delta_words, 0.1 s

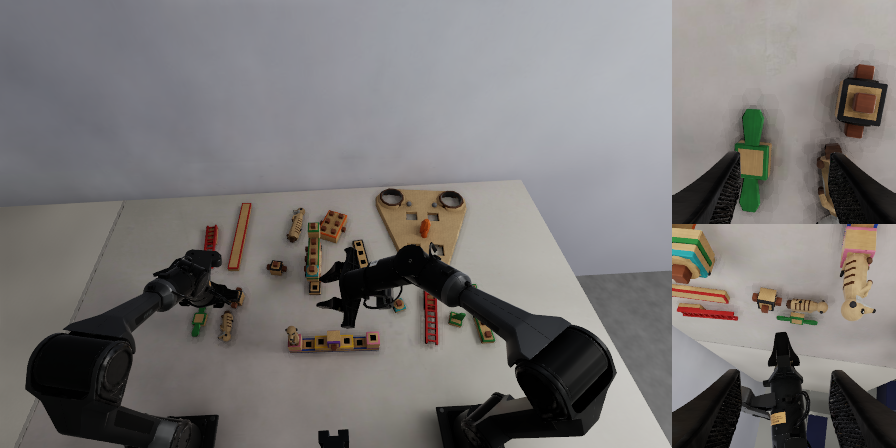R -41 679 345, -74 66 16, -6 16 -98, 50. L -344 796 390, -17 95 27, 98 18 1, 50. Camera 887, -2 79 62, 100 3 0

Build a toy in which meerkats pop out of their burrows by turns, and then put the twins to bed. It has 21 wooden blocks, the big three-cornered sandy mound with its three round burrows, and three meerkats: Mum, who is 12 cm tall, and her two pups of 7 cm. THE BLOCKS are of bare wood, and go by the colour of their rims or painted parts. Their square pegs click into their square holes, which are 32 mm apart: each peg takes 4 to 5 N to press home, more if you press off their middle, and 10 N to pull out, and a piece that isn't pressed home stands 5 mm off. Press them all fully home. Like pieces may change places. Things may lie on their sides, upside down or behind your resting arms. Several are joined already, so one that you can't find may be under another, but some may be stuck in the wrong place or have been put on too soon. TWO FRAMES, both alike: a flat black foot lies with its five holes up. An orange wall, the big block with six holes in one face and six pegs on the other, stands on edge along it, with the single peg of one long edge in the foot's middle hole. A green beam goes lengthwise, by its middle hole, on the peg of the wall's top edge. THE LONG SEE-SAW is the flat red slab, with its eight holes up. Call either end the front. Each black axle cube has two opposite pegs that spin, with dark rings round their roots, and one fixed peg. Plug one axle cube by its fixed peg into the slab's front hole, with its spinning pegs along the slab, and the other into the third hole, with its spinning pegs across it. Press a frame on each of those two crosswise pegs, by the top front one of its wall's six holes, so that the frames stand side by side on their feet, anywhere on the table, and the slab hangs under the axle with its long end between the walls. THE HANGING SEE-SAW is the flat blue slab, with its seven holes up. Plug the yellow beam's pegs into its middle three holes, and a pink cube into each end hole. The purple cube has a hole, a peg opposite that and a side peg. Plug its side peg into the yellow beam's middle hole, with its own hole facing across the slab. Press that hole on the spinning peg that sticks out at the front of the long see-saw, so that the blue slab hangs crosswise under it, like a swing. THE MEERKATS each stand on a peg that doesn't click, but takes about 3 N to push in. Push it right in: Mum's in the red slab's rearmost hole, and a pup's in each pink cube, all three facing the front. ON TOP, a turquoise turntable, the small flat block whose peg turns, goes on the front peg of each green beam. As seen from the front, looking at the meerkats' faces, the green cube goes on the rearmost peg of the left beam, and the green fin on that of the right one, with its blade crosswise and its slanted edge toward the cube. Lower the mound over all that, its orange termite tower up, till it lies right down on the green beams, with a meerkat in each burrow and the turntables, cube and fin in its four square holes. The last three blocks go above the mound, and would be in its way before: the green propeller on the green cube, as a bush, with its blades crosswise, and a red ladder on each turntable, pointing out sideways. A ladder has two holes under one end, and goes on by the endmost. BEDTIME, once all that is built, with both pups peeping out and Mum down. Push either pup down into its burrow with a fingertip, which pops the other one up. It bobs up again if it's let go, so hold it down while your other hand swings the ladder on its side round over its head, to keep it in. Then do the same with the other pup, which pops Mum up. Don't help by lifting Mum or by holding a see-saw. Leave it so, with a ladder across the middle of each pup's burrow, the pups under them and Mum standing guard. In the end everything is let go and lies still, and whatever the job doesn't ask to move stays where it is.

R up 4 tipaway 0 L right 9 down 1 near 16 tipnear 10 ccw 6 tipright 5
